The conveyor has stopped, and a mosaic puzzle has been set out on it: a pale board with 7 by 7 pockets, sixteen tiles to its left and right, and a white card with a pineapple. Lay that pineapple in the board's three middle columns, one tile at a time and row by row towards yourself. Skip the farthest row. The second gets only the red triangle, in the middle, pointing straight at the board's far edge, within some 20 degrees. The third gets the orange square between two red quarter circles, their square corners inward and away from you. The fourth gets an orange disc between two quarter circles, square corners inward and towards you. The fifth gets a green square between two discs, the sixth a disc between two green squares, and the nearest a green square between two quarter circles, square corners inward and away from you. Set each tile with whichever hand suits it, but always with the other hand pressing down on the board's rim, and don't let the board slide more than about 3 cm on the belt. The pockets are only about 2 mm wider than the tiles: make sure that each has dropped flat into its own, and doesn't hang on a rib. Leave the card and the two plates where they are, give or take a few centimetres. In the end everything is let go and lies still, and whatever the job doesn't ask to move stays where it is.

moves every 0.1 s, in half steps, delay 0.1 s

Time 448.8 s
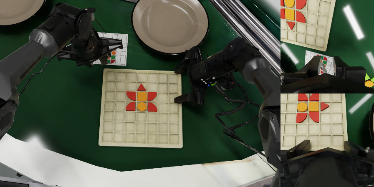C568 R539714340448585503504499600076 L484701350517598509403519482024

R504532481489500495500 L470498530494450503505
R504532481489500495500 L470498530494448503500
R504532481489500495500 L470496530494448503500
R504532481489500495500 L470496530496450503500
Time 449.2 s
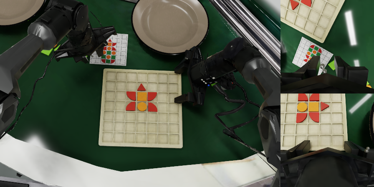C568 R539714340448585503504499600076 L481702355514599509412517455028

R504532481489500495500 L467496529496450503500
R504532481489500495500 L467498529496450503506
R504532481489500495500 L467498529496450503506
R504532481489502495500 L469496526498452502505
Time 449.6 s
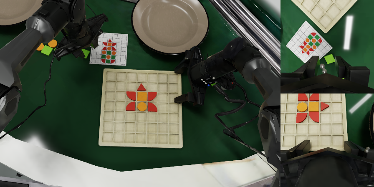C568 R539714340448585503504499600076 L478702359511599510429515431033

R504532481489500495500 L471496524498458502500
R504532481489500495500 L474494520498466502500
R504532481489500495500 L480494513500478502500
R504532481489500495500 L479494511501480504500
